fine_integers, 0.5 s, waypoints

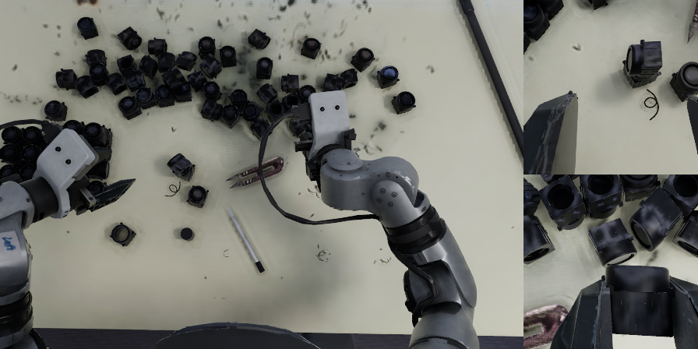R 344 -80 76, 61 12 -79, 15 -99 -3, 26. L 271 203 137, 51 -56 -65, -73 -68 1, 50. Camera 117 -1 731, 24 0 -97, 2 -100 0
34429,-8020,7560,-28888,-2106,-9967,2562,27113,20279,13731,23652,-10227,10858,5006

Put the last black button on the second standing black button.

31085,2395,8426,-25299,-9527,-9582,1994,27099,20268,13736,23650,-10227,10854,4986
